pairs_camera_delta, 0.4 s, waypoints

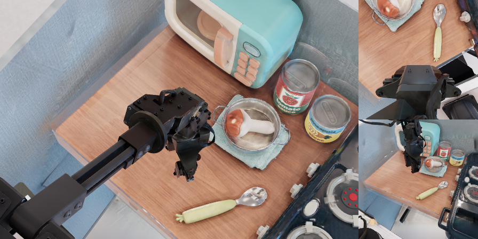R 1 56 798, -2 46 89, 28 86 -43, 38. Camera 864, 0 -43 -90

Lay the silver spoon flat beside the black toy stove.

position x=-6 y=-11 z=-4 rotation rx=+0.6 ry=-0.1 rz=-1.4 grip=+2
